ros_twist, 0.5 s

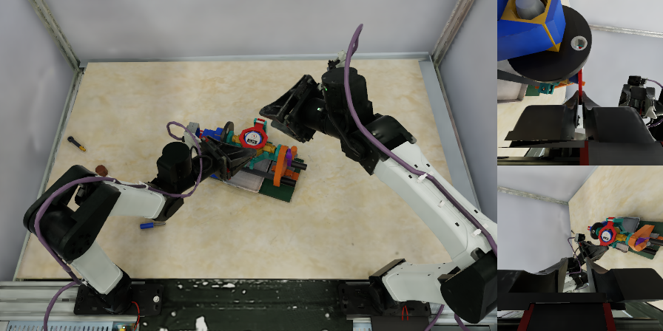R 308 -54 307, 67 59 -46, -8 -55 -83, 38. L 312 -3 158, 63 -76 -13, 15 -5 99, 6. Camera -167 -35 953, 49 4 -87, 1 -100 -4

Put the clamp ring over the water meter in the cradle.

right_twist: {linear: {x: 0.000, y: 0.000, z: 0.000}, angular: {x: 0.00, y: 0.00, z: 0.00}}
right_gripper: {position: 0.038}
left_twist: {linear: {x: -0.001, y: 0.000, z: -0.011}, angular: {x: -0.04, y: -0.11, z: 0.01}}
left_gripper: {position: 0.000}
